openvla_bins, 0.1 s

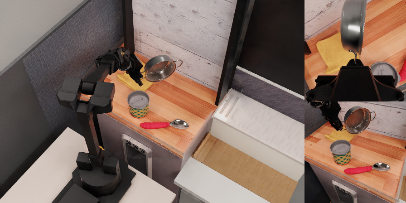R -44 -76 1140, 32 30 90, 45 79 -43, 3. Camera 980, 0 -58 -81

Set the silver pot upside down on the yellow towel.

124 126 131 142 124 132 0
